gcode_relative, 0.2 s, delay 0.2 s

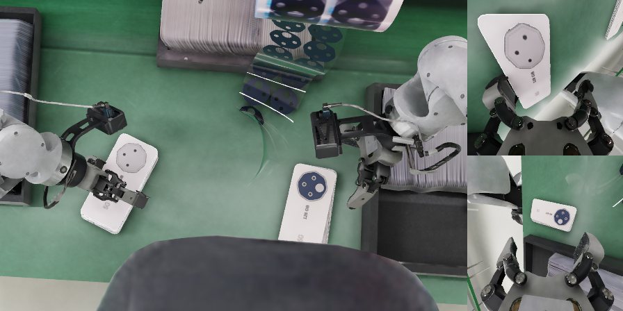R 310 -166 131, -44 43 -79, 89 9 -45, 116. L 275 204 38, -15 -55 -82, -36 -74 57, 119. Camera 185 3 1058, 16 1 -99, 6 -100 0

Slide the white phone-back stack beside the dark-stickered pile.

T1 G91 G1 X0.0 Y0.0 Z0.0 A0.0 B0.0 C0.0 S116.7
T2 G91 G1 X-1.9 Y-13.1 Z-0.1 A0.3 B0.3 C3.1 S119.9
